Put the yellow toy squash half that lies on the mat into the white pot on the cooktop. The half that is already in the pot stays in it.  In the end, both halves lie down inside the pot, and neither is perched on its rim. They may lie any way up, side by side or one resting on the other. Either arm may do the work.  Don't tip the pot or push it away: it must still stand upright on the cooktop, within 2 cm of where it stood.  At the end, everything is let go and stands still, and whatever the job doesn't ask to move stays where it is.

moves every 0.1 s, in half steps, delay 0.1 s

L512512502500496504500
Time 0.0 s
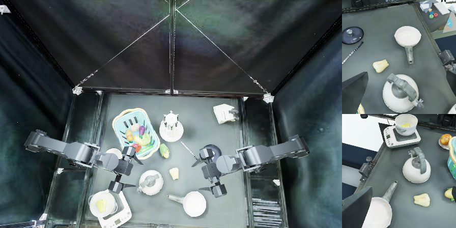C568 R524727270426564480473499596087 L465733273573565478472499404087

L523524503500492509500
L545548510501484516500
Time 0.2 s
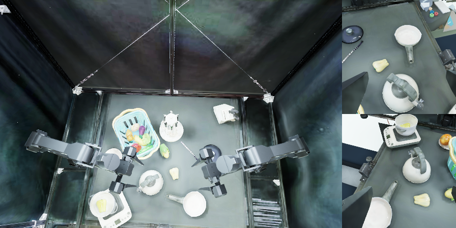C568 R524727270426564480473499596087 L467735273571567479473498404086

L560562516499478520500
L572580518499474527496
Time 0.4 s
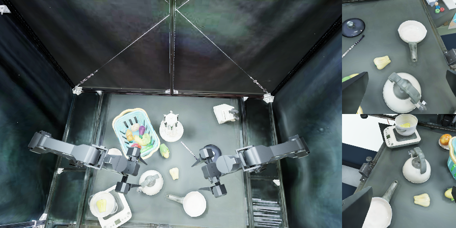C568 R524727270426564480473499596087 L471741274568571483479497402086

L578586519500470530500
L578590519499470531500
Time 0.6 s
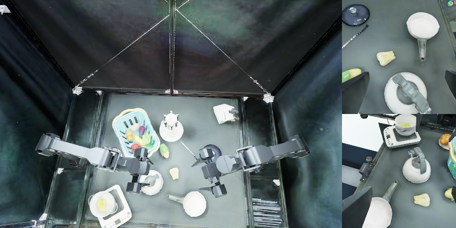C568 R524727270426564480473499596087 L479749276562578490489495401082

L577594518498470530500
L571594515499470529500
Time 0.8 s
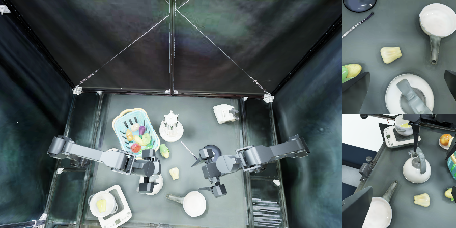C568 R524727270426564480473499596087 L486759278554584496500495400082

L569598516500470530500
L556592514501472528500
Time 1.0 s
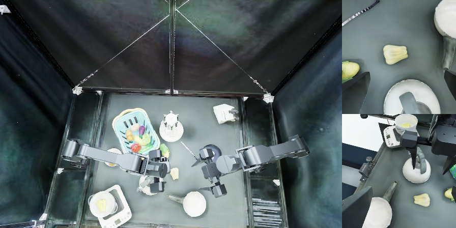C568 R524727270426564480473499596087 L493769279545589501511495401082

L546584511501476523500
L532568508500482518500
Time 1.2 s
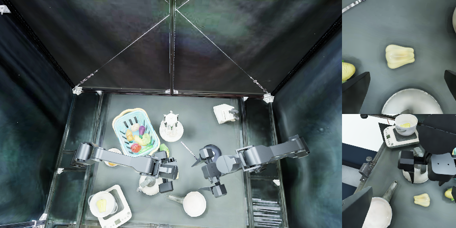C568 R524727270426564480473499596087 L498778281536593505521497402082

L522554505500486513500
L512532502498490508500
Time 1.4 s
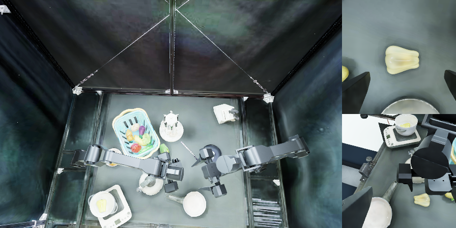C568 R524727270426564480473499596087 L501785281530595507527499404082

L507518499500494504500
L504506500
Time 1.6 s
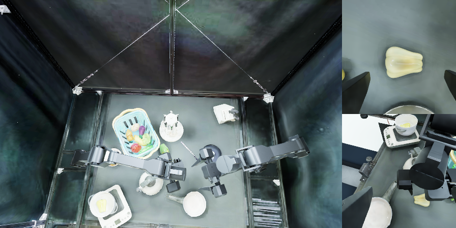C568 R524727270426564480473499596087 L502788282527596508530500405082

hold
hold
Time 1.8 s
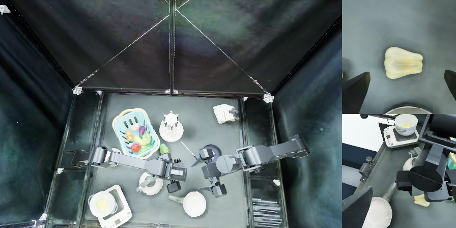C568 R524727270426564480473499596087 L502789282526596508530500405082

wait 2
L504514502
L507530504500502500500
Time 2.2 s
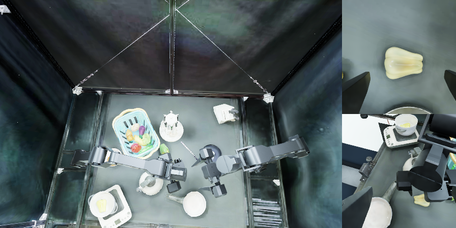C568 R524727270426564480473499596087 L502789282527596508530500405082

L509544505
L510550503500504500500
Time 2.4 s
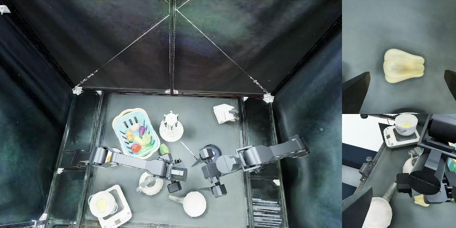C568 R524727270426564480473499596087 L503792282527596508530500405082

L508542502
L504532500
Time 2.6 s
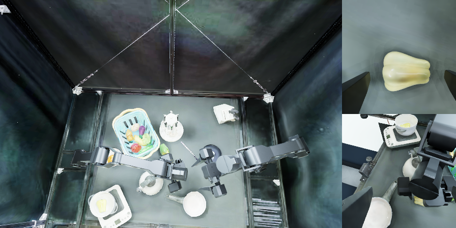C568 R524727270426564480473499596087 L504797283527596508529500404082

L502518501
L502510501
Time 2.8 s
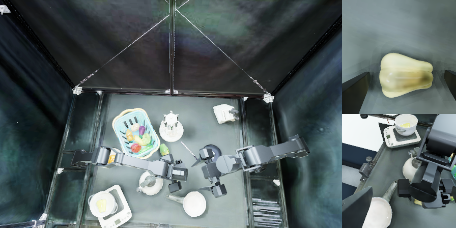C568 R524727270426564480473499596087 L504800283527596508529500404082

L500504500500500500460
L501502498500502500460
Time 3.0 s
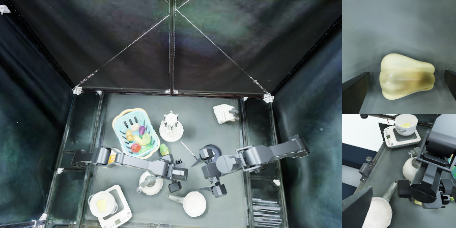C568 R524727270426564480473499596087 L504801283527596508529500404074

L500500500500500500460
L500500500500500500460
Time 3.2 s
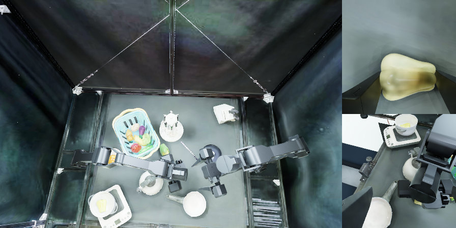C568 R524727270426564480473499596087 L504801283527596508528500404054

L500500500500500500460
L500500500500500500460
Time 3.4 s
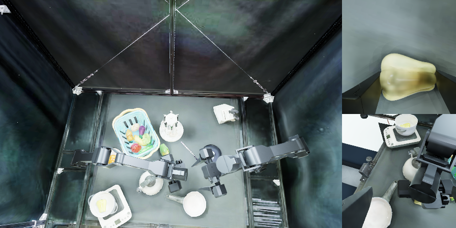C568 R524727270426564480473499596087 L504801283527596508528500404054

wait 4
L498486499
L496472498
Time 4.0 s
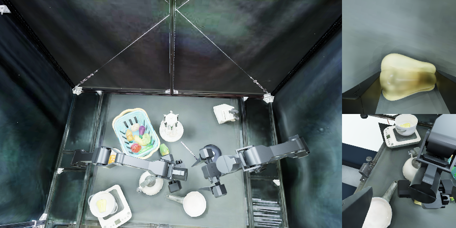C568 R524727270426564480473499596087 L504801283526596508528500404054

L489448494
L484430492
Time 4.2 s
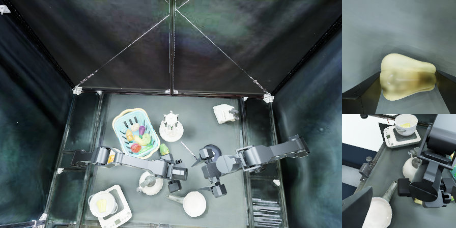C568 R524727270426564480473499596087 L504797283526596508528500404054

L470410489500506500490
L461400484500510500490
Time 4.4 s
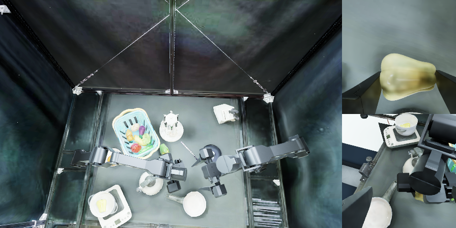C568 R524727270426564480473499596087 L502789282526596508528500404054

L445404476499516502490
L436412471499518502490
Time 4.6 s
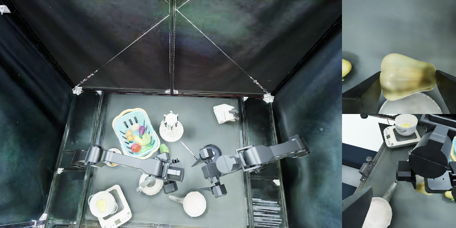C568 R524727270426564480473499596087 L498779280527596507524500403054

L422428464501522503490
L415438460501524503490
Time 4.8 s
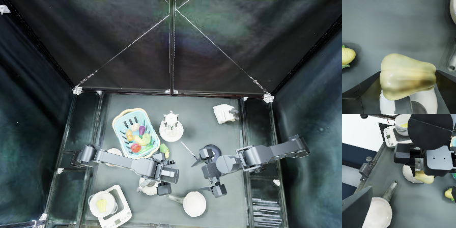C568 R524727270426564480473499596087 L491770277527596504517500402054

L406456455501528503490
L403468453501530503490
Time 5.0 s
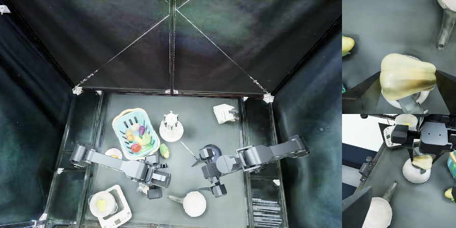C568 R524727270426564480473499596087 L482764272526596503509500400054

L399486451501532503490
L397494451501532503490
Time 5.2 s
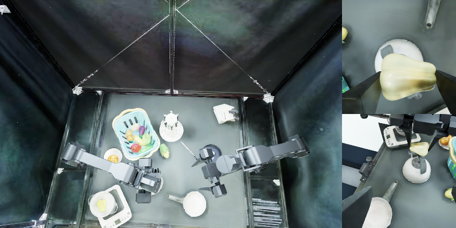C568 R524727270426564480473499596087 L473761267525597500498501400054

L395504450500532504490
L397508451500534504490
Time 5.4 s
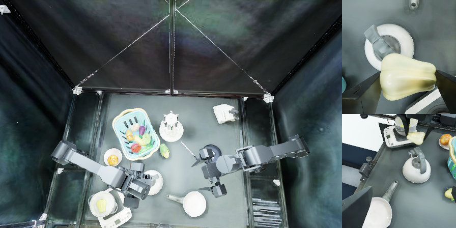C568 R524727270426564480473499596087 L462761262524597497486501401054

L398516453501532503490
L399522451501530503490
